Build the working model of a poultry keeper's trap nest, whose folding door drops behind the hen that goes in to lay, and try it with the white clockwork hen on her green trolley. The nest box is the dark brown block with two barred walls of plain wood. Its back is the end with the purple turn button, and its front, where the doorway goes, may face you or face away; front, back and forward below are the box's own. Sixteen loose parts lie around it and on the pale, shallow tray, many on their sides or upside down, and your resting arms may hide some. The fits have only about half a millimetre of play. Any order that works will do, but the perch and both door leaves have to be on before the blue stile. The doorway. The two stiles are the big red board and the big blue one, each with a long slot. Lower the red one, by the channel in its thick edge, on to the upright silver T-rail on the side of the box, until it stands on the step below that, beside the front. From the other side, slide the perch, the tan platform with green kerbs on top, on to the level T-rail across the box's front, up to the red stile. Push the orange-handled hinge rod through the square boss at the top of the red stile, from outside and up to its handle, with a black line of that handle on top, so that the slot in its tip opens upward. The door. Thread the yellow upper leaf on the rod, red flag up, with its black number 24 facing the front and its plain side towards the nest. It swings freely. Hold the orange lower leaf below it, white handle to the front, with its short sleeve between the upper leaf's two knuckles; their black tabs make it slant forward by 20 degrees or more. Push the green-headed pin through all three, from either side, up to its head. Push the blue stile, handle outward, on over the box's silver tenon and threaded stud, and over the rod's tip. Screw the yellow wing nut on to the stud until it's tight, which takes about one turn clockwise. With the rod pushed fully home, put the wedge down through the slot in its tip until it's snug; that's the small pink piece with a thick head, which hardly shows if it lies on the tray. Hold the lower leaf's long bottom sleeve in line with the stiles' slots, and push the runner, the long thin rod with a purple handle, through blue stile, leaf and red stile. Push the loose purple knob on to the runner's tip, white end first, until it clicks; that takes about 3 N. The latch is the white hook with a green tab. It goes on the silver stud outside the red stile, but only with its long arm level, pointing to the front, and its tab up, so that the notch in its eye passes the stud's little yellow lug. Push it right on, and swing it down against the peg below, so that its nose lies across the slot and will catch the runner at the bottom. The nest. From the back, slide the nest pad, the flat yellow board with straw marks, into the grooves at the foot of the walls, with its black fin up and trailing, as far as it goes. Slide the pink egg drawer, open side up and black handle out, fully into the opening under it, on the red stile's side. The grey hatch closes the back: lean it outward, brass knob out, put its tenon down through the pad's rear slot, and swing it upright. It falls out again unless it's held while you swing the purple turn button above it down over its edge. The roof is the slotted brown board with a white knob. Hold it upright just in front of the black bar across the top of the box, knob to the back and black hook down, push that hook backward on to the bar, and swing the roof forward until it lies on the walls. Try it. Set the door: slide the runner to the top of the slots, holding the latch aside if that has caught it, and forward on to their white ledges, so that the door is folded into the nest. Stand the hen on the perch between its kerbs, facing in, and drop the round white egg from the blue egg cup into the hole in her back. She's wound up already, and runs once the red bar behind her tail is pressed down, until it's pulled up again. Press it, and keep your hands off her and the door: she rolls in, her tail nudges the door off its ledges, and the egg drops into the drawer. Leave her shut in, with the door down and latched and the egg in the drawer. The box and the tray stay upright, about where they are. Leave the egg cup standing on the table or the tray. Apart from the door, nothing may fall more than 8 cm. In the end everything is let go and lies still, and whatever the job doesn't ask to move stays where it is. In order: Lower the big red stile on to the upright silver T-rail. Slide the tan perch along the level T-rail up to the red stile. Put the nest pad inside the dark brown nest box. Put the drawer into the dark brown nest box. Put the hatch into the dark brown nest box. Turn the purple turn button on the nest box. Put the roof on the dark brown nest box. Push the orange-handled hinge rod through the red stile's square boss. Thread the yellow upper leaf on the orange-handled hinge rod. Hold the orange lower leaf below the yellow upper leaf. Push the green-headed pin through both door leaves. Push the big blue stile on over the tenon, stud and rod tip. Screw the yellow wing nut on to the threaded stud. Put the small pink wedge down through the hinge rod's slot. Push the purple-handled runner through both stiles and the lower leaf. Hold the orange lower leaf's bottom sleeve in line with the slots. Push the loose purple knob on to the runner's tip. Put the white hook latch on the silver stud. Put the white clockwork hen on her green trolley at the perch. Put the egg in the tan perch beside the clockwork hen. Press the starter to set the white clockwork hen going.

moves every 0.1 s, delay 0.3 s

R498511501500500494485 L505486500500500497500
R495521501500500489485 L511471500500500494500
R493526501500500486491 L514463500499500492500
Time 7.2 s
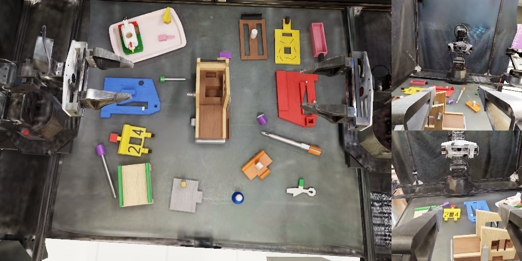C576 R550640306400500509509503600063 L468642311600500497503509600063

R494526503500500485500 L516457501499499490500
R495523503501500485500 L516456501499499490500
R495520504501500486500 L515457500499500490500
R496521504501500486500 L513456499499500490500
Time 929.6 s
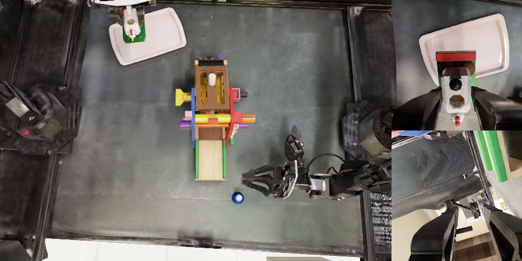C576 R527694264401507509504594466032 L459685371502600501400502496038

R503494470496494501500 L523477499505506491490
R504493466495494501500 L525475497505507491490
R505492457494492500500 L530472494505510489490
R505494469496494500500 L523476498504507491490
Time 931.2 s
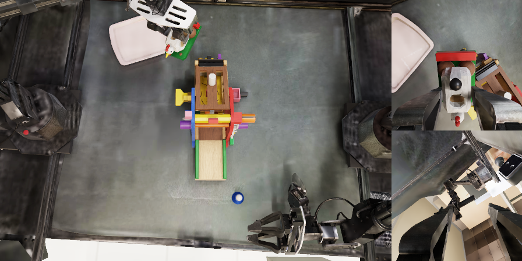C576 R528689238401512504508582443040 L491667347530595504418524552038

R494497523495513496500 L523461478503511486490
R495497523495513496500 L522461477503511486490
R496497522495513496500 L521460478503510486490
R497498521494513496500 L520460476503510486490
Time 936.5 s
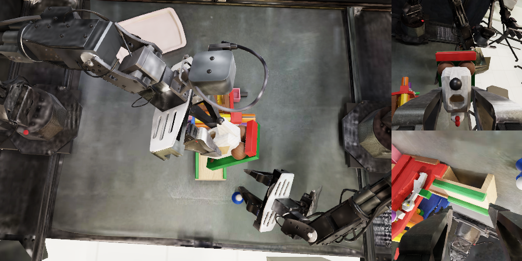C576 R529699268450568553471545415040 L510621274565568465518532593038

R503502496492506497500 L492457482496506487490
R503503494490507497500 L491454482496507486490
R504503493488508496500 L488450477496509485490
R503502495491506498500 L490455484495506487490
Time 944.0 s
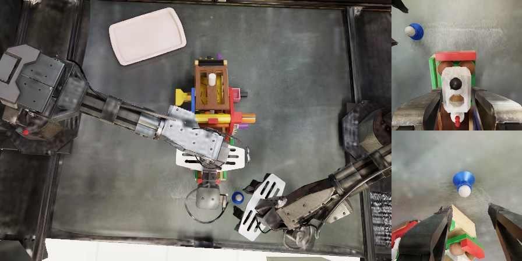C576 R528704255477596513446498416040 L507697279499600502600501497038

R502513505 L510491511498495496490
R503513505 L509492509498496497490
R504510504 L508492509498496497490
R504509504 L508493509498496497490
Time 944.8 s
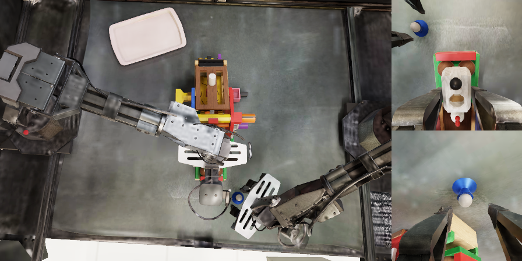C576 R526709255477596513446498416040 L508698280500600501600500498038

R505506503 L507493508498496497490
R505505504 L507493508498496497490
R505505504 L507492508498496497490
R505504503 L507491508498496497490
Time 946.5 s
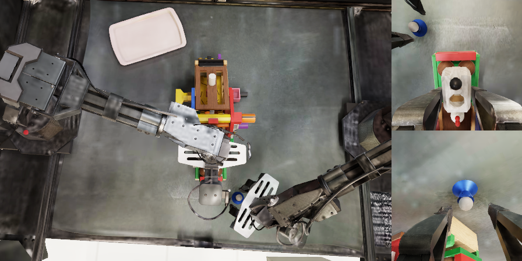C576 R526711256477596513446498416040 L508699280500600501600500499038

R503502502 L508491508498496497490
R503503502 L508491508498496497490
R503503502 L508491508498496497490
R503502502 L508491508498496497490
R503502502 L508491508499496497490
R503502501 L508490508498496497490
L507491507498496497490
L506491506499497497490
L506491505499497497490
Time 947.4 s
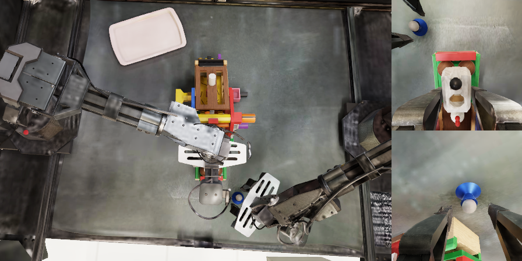C576 R527711256478597513446499416040 L508699281500600500600500499038

L506491504499498498490
L505491504499497498490
R501500500 L506492504499497497490
L507493503498498497490
R501501499 L506494502498498497490
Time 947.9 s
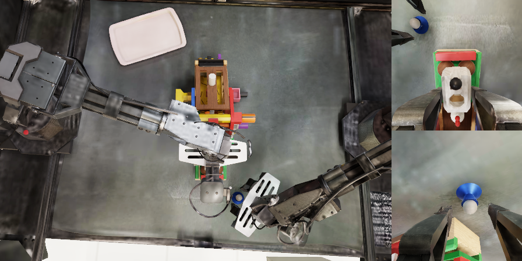C576 R527711256478597513446499416040 L508699281500600501600500500038

L505495502499498498490
L504496502499498498490
L503498503
R500499498 L503499503
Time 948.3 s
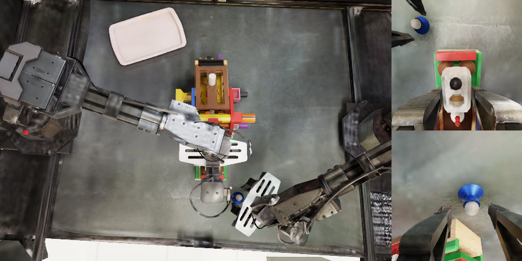C576 R528712257478597514445500416040 L509699281501600500600499500038

L503499503
L503499503
L503499503
L503499503
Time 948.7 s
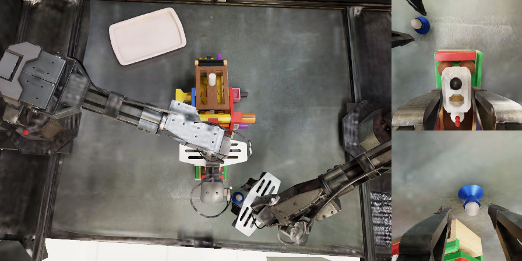C576 R528712257478597514445499416040 L509699281501600500600499500038

L503499503
L502500502
L501502501
L500503501
L500500500500500500490
R500500500 L500500500
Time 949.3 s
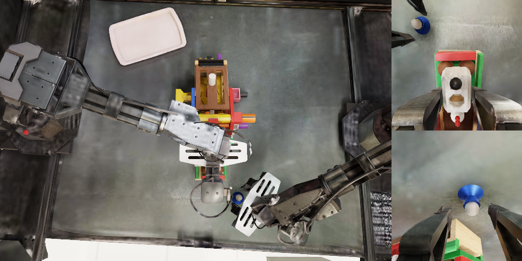C576 R528712257478597514445499416040 L509700281502600500600498500038

L500499500
hold
L499499500
L499498500
L498497500
L498496500
L497498500
L497498500
L498499500
L497500500
L497501500
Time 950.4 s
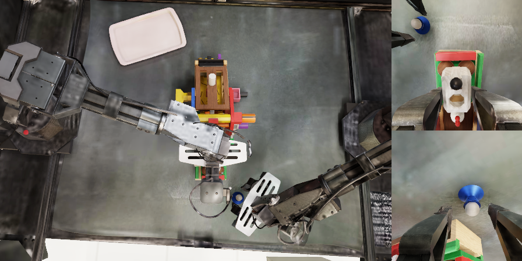C576 R528712257478597514445499416040 L509700281502600500600498500038

L497501500
L497501500
L498501500
L498501500
L497501500
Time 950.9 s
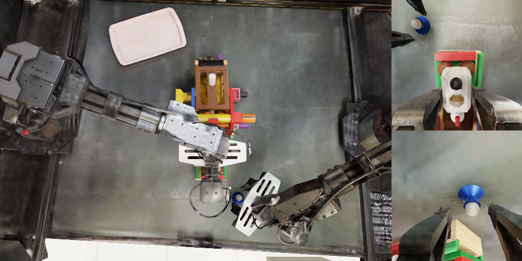C576 R528712257478597514445499416040 L509700281503600500600497500038

L497501500
L497501500
L497501499
L497501500
L497501500
L497501500
L498501499
L498501500
L498499501
L498498501
L499496501
L500494502
L500493502
L504491503
L505490502
L507489502
L507489503
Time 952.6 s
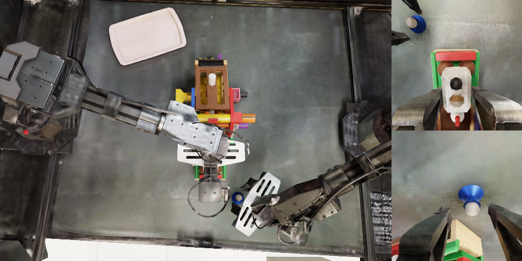C576 R528712257478597514445499416040 L507700281500600501600500500038

L507488503499499497490
L506489504499499497490
L506488504499499497490
L506488504498499497490
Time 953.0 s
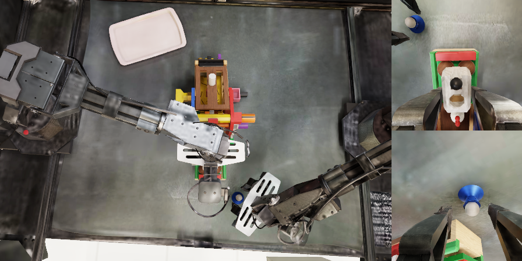C576 R528712257478597514445499416040 L507699282499600501600501499038

L507489504499499497490
L506488503498498497490
L506488503498498497490
L507488503498498496490
L507488504499498497490
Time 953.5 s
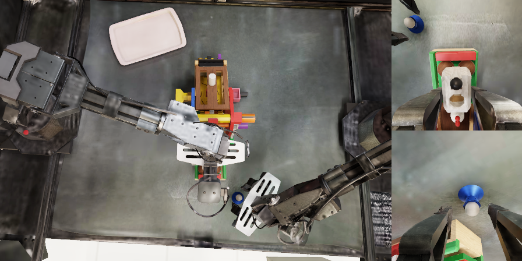C576 R528712257478597514445499416040 L507699281499600501600501499038

L507489504499498497490
L507488504499498497490
L507489503499498497490
L507488503499498496490
L508488504498498496490
L507488504498498496490
L507489503498498497490
L507488503499498497490
L506488503499498497490
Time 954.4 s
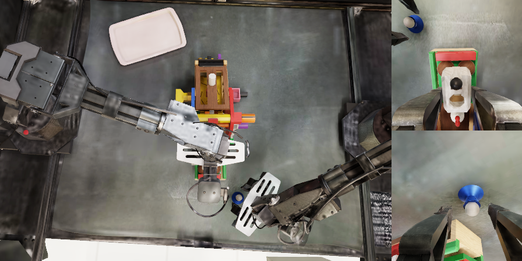C576 R528712257478597514445499416040 L507699282499600501600501499038

L506488503499498497490
L508488503498498496490
L507488504498498496490
L509489503498498496490
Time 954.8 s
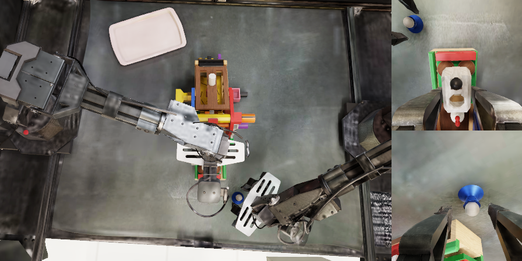C576 R528712257478597514445499416040 L507699282499600501600501499038

L508489502499498497490
L509489502499498497490
L511489502498498497490
L510492501498498497490
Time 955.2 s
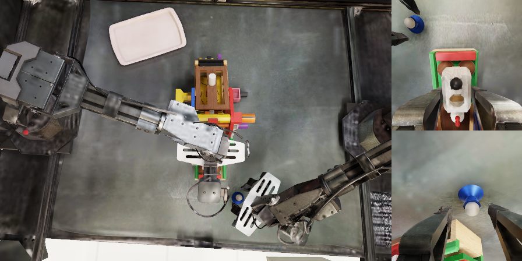C576 R528712257478597514445499416040 L507699282499600501600501499038

L509494502499498497490
L508495502499498497490
L508495502499498497490
L508495502498498497490
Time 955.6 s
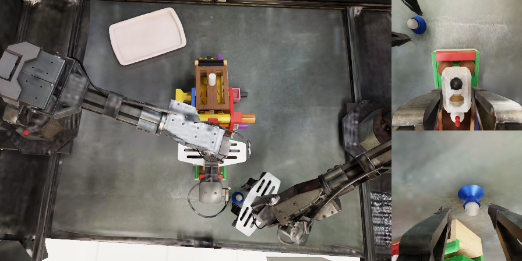C576 R528712257478597514445499416040 L508698281499600501600501499038

L507496503499498498490
L507495502499498498490
L506494502499498498490
L507493503499498497490
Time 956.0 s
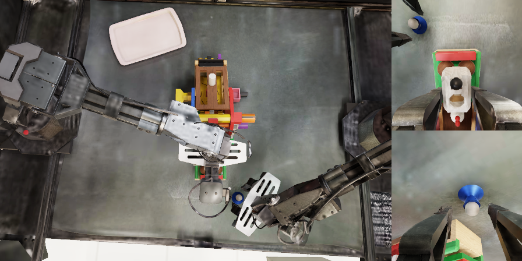C576 R528712257478597514445499416040 L508699281500600501600500499038

L507492502499498497490
L507493502499498497490
L506492502499498497490
L506492502499498497490
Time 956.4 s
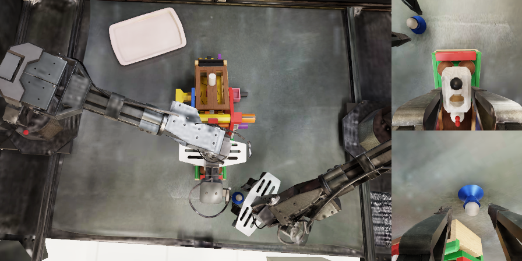C576 R528712257478597514445499416040 L508699281500600501600500499038

L506492502498498498490
L506492502498498498490
L506492502499498497490
L506493503499498497490
L506492503499498497490
L505493502499498498490
L505493503
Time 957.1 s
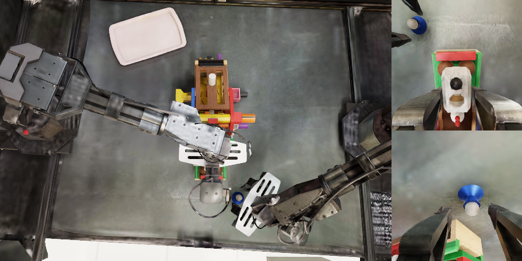C576 R528712257478597514445499416040 L508699281500600501600500499038

L505493503
L506492503499498498490
L506492502499498498490
L506493502499498497490
L506494502498498497490
L505496502499498497490
L503497502
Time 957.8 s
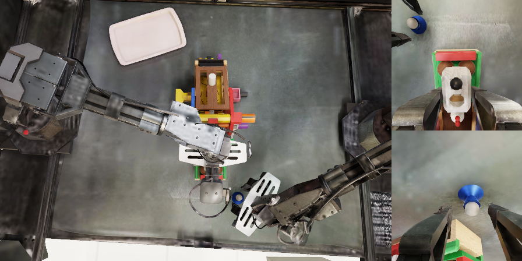C576 R528712257478597514445499416040 L508699281499600501600501499038

L502497503
L503497502
L503497502
L503499501
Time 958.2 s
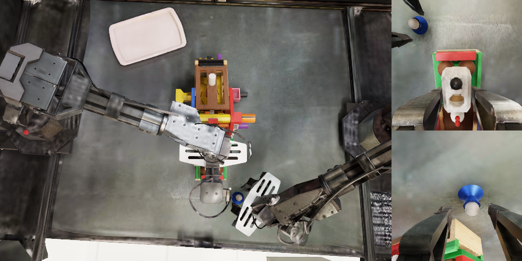C576 R528712257478597514445499416040 L508700281500600501600500499038

L503498501
L502498501
L503498501
L502498501
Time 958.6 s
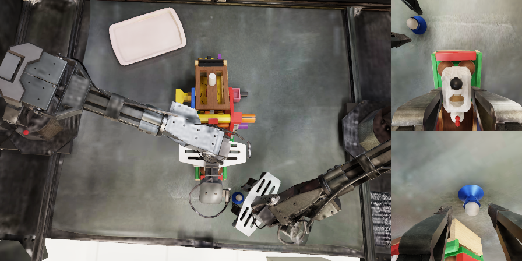C576 R528712257478597514445499416040 L508701281501600501600499499038

L502498501
L502497502
L503496501
L502496501
